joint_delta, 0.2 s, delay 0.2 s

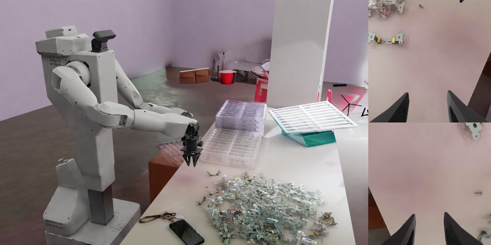R joints -75 -32 94 69 -7 -45 68, 696 -141 103, 1 0 -100, 99 -14 1, 32. L joints 25 25 -34 -89 6 44 42, 646 24 100, 36 -63 -69, -86 -51 1, 42. Torso joints -305. Base. Camera 1161 -1632 912, -30 89 -34, 95 32 0

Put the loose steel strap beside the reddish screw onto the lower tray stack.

R500500500500500500500499 L500500500500500500500501 B519493500
